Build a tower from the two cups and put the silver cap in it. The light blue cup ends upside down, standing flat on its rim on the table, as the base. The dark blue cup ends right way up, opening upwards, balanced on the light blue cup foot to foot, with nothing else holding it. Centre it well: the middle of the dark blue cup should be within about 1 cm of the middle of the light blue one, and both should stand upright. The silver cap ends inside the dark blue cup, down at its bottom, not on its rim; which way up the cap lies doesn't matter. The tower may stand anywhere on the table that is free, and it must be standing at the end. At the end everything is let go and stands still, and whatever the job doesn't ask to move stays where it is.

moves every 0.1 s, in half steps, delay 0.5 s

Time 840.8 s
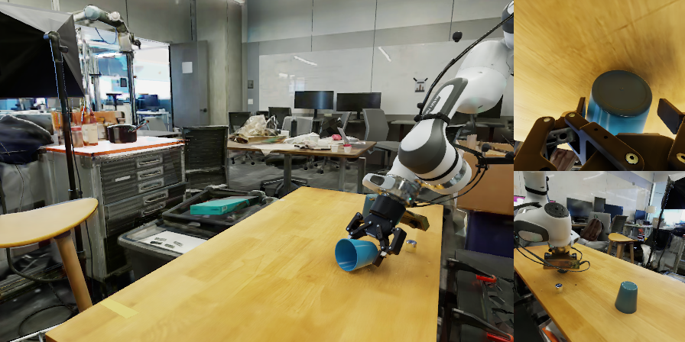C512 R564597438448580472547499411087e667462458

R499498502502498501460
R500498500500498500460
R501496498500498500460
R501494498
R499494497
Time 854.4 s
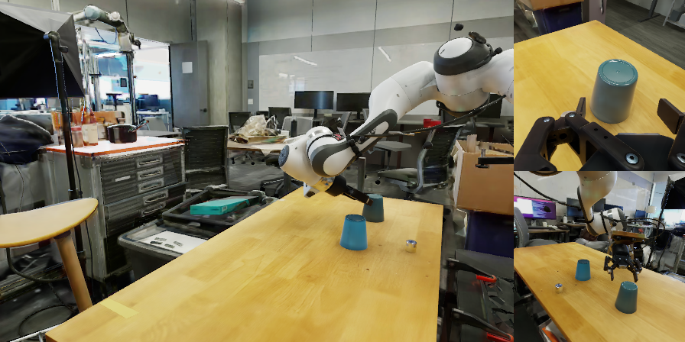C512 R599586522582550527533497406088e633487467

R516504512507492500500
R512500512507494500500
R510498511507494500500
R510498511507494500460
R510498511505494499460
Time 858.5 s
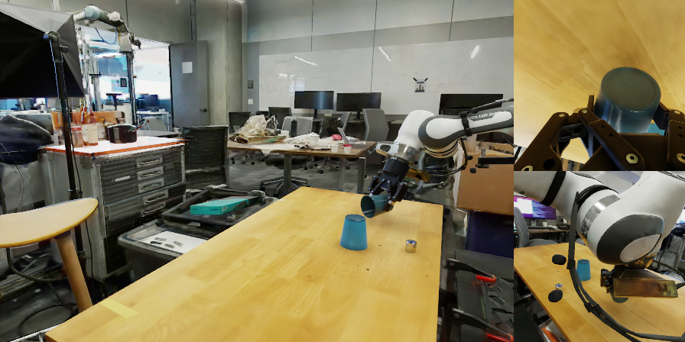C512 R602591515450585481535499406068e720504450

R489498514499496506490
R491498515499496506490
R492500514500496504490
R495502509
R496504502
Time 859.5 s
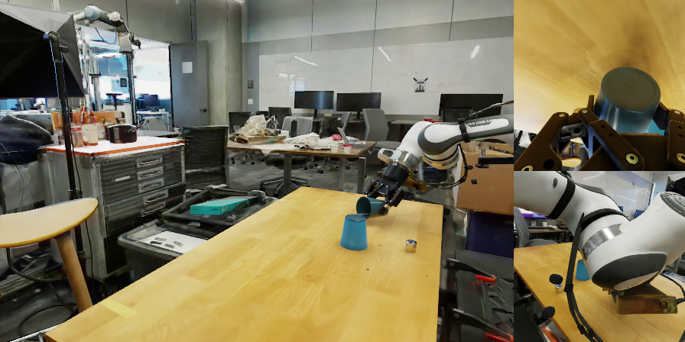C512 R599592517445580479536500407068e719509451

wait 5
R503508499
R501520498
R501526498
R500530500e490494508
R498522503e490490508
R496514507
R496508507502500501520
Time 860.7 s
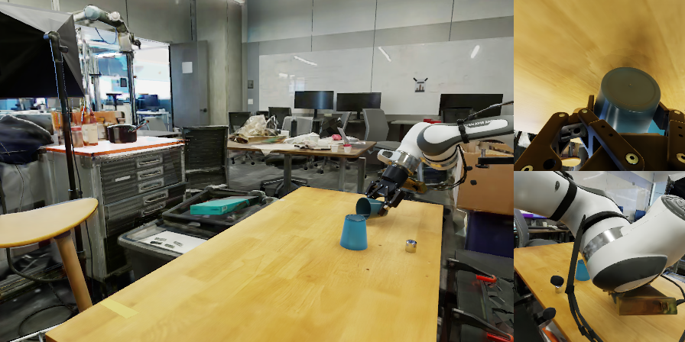C512 R599593516444580478537500407068e719509452

R496508507503500499520
R496508507503500499520e487474511
R497506505501500498513e486470512
R500502504
R505498503
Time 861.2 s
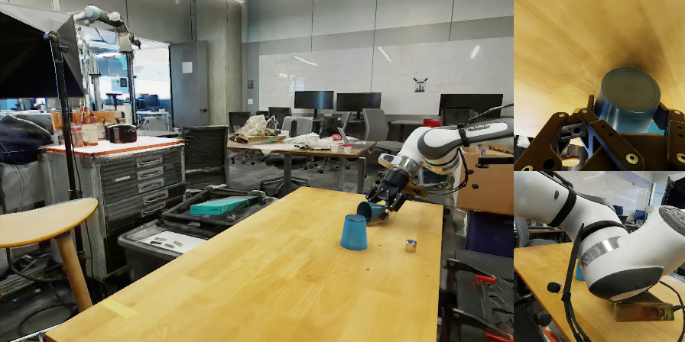C512 R600596516444579477537499407068e719510452

R511488504505500487500
R517480503509500482500
R516472500515500463500
R514464497520502442500
R507466492528504426500
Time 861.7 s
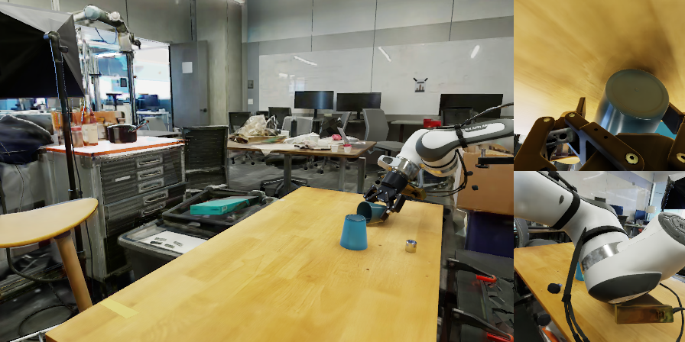C512 R598597516443579477537500407088e717507453

R503470490533504413500
R506480490535504407500
R511486493538504404500
R519492500540506405500
R521496508542508406500
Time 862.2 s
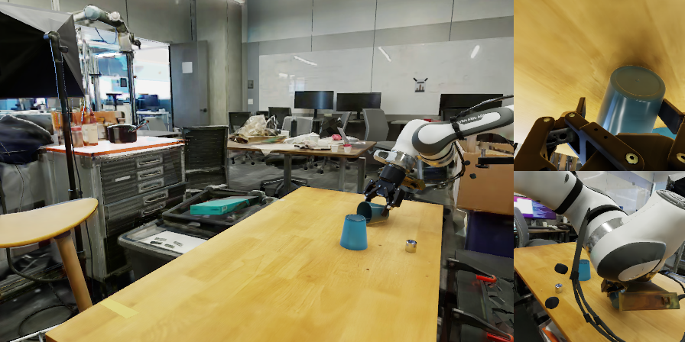C512 R599593518459590484538501407088e709494456

R521496515541508411500
R515498518542508413500
R513502522537508426500
R511506521531506440500
R514512520522506462500
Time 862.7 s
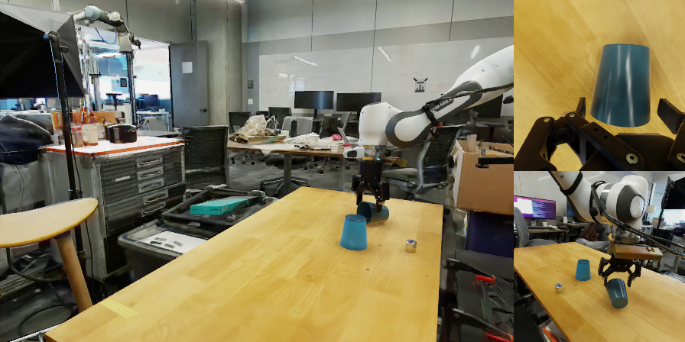C512 R596590514518598505540497408088e678471461

R521516519515508479500
R525520517509508489500
R526522515506508494500
R522524511505508496500
R516524507505506496500
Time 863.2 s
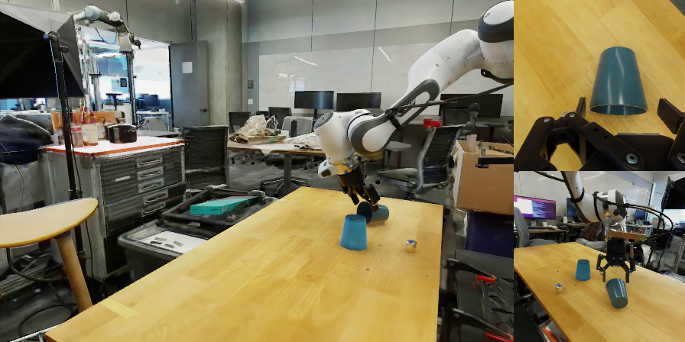C512 R595588514554582521540498408088e654466462

R511524502503506499500
R505522499
R501514498
R498504499
R497496498
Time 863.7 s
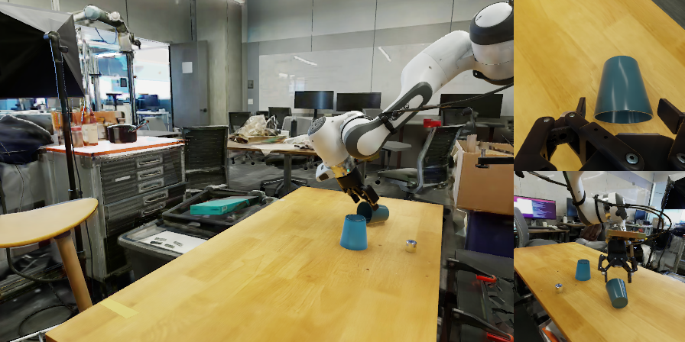C512 R597588516558578523538500407088e650468462

R497492498
R498492499
R501496498
hold
hold
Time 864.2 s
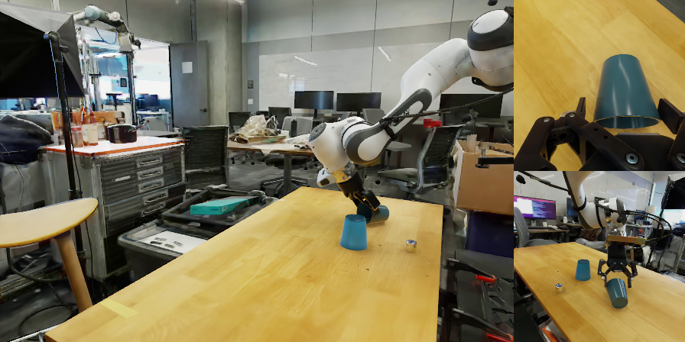C512 R598591516558579522536500407088e651471464

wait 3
R510508499
R520520498
R526528499
R528532500
R518528501
R506522501
R497516501
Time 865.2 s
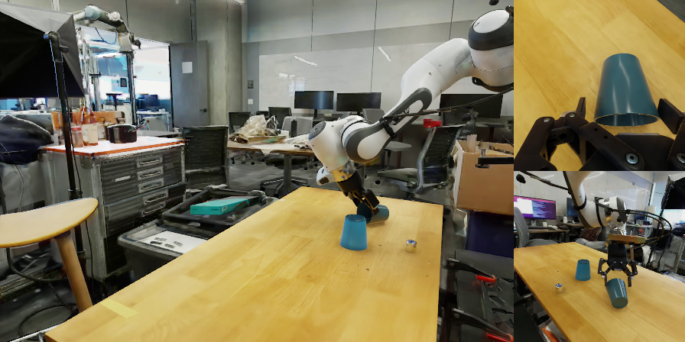C512 R598591516558579522536500407088e651471464

R493514500
R493512500
R497508501
R499506502500500500460
R499504502500500500460
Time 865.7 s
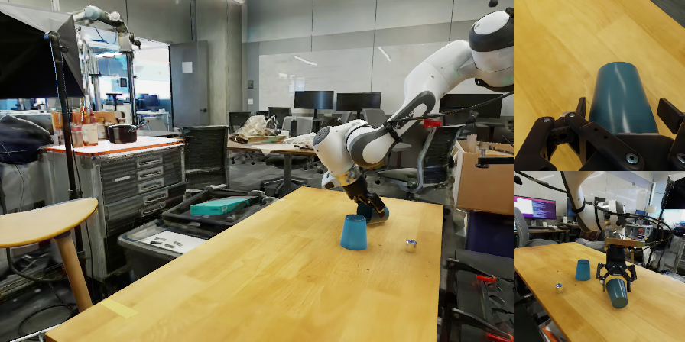C512 R602594516559578522536499407088e653471465

R499500502500500500460
R497498501500500500460
R497498501501500498460
R497496501501500498460
R497494501501500498460
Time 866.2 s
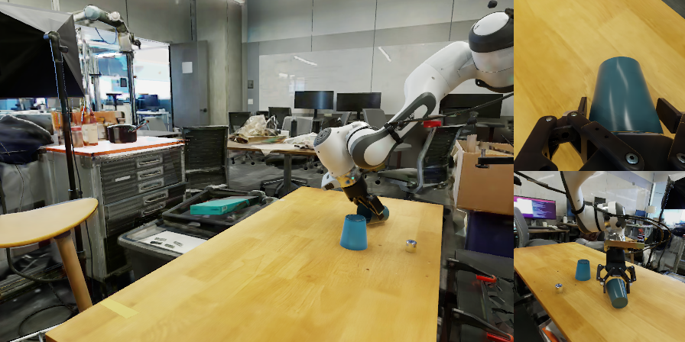C512 R602595516558579522536500407075e653471465

R499494502
R499492502
R499492502
R500476500
R498460499
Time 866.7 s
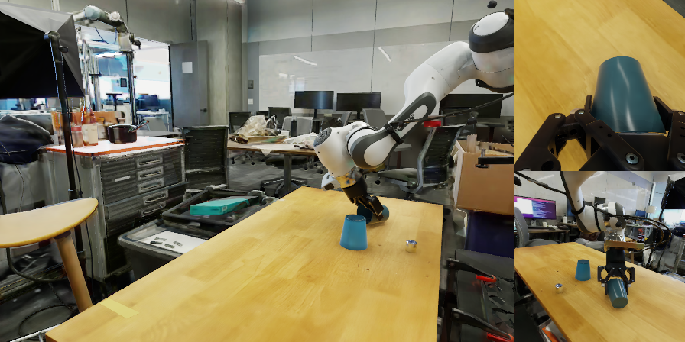C512 R602595516558579522536500407073e654471464

R492428490495500513490
R488398481488500528490
R481378461481502544490
R484368444474500555490
R480380423474498559490
R474394407473496561490e637440419
R464418392472494563490e638472433
R453434384473494565490
R444450378471496569490
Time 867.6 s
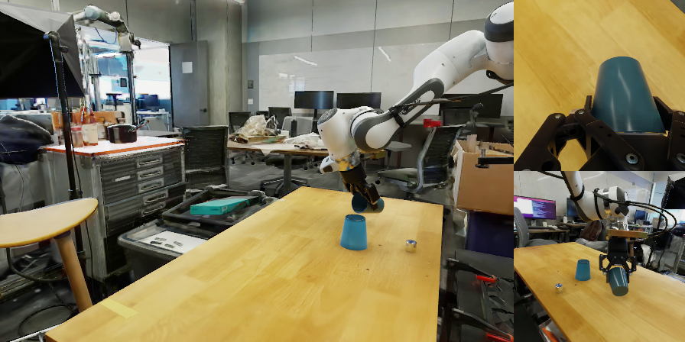C512 R594582514540590516533502406073e664465460

R435460375469496572490
R431468377467494576490
R428472378466494577490
R431478385466494580490
R435480389466494580490
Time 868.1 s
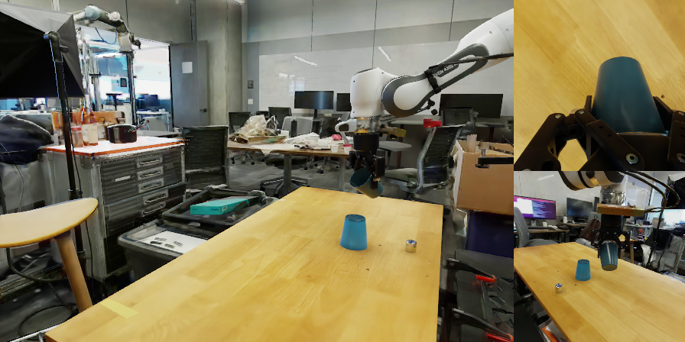C512 R587565499502600504532503405073e686459449

R447486406471494576490
R457492423474494571490
R468500441483494553490
R474506454489494538490
R482502468496492523490
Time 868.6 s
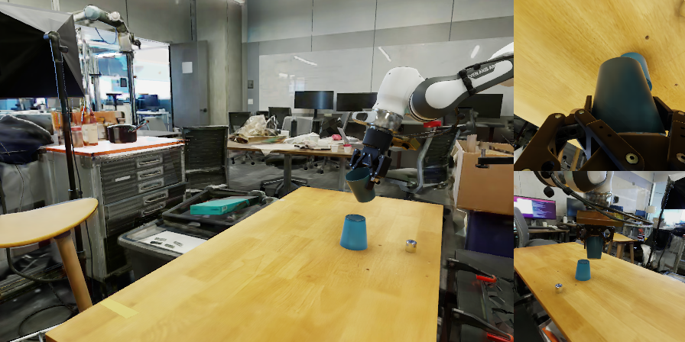C512 R575562481461591489530501405073e706470447

R488498481501492514490
R493494491502494508490
R496494495504494505490
R499498495504494505490
R499498495504494505490
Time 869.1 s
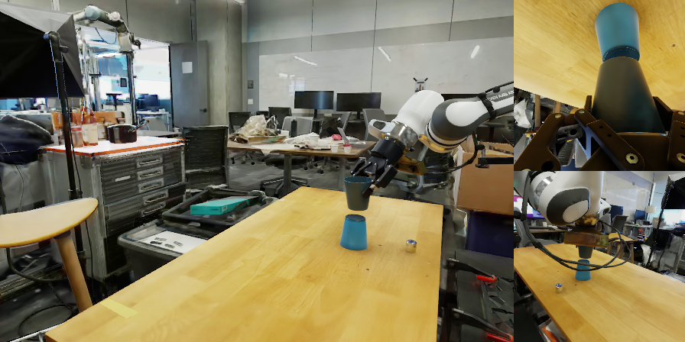C512 R569564471436574479529498404073e717487447

R499498495502496504490
R500498496
hold
hold
hold
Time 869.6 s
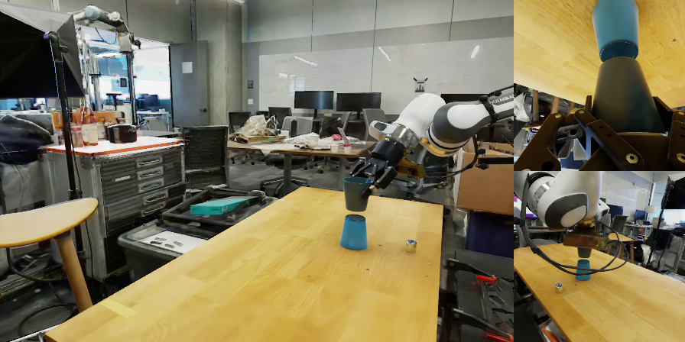C512 R568564470435573478531499405073e718490448

hold
hold
hold
hold
hold
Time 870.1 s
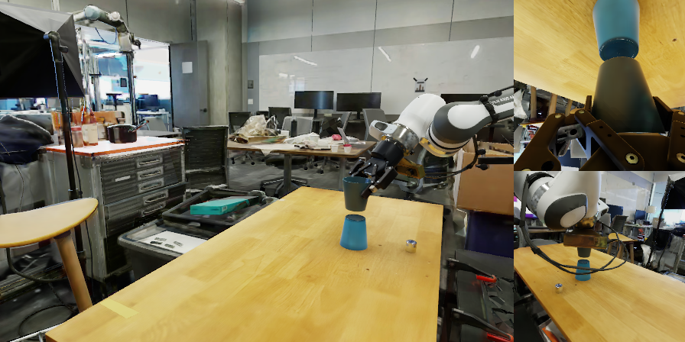C512 R568564470434572478532500405073e718490448

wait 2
R500510500
R500518500
R500526500
R500530500
R497524501
R495518501
R492512502
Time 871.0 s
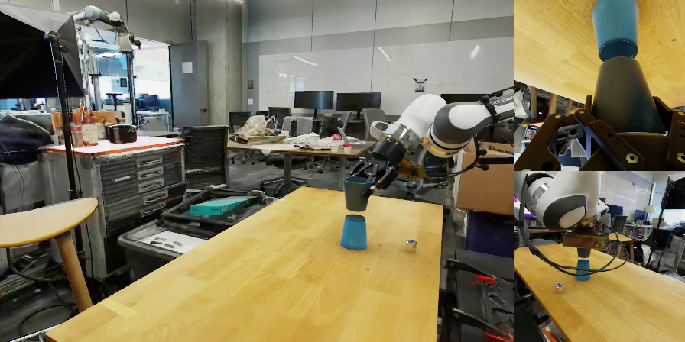C512 R569564470434572478532500405073e719490447

R492508502
R492508502
R493508503
R493512503
R493514503
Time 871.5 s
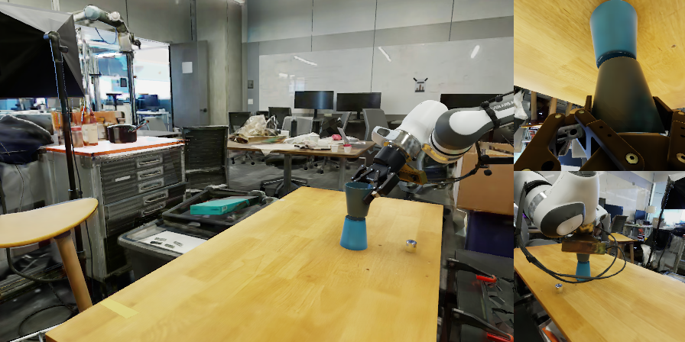C512 R570568469434571477532499405073e719491448

R496514507
R497510510
R498508511499500497514
R498506511499500497514
R499504509499500497514
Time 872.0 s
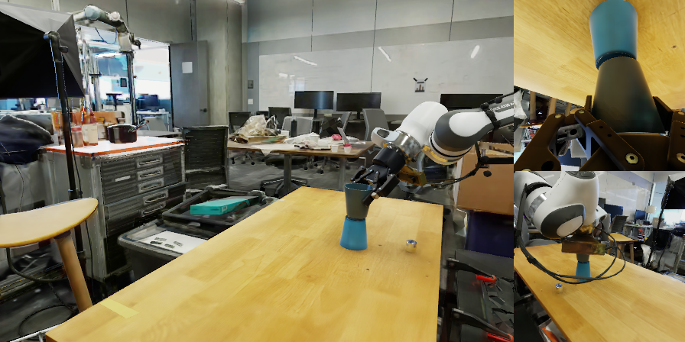C512 R569569469434571477532500405073e718492448

R499504506499500497508
R499504506
R500504504
R514490508
R529474510
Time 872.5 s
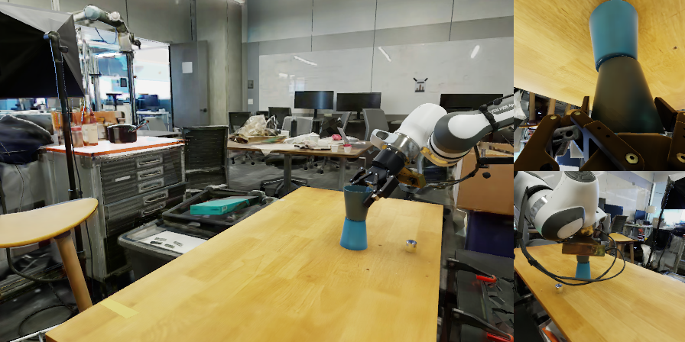C512 R569569469434571477532500405087e718492449

R555446517502508489500
R578422521504516481500
R597422513508530467500
R607440501508544451500
R607484477506552436500
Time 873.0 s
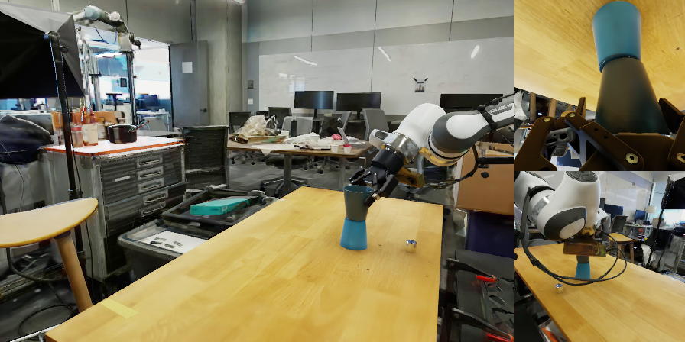C512 R569570470434572478532500405087e719490447

R604522462503556428500
R600566450499556423500
R598592444498558422500
R598612444492560423469
R597620446491560425469
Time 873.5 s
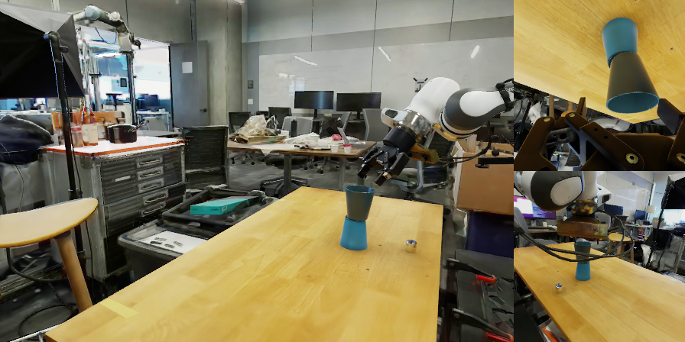C512 R582555476442581492516501401087e722480435

R586612453488556430471
R572600461488554435481
R549574476488544446490
R537552492492536455500
R526528506498526468500
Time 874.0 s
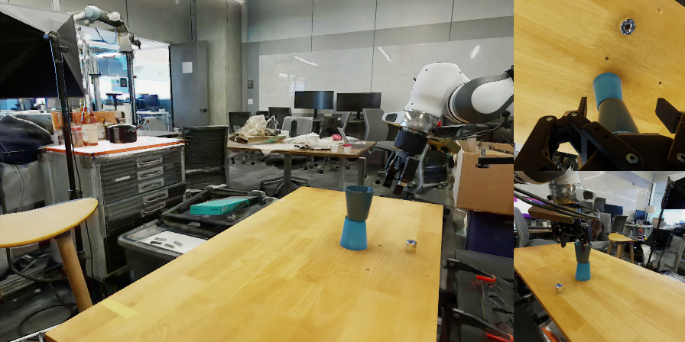C512 R598569466483599501480497402071e706455425

R521514508501518479500
R519508504501512487500
R517506499498510492500
R515504495497510493500
R513504494497510493500
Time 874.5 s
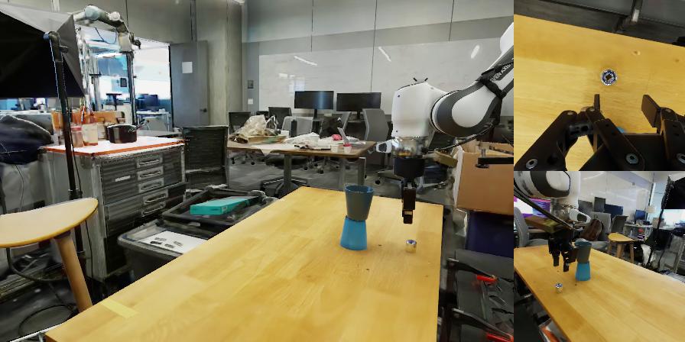C512 R603580461507600495461498408056e688444427

R510502494499508495500
R507502497500504496500
hold
hold
hold
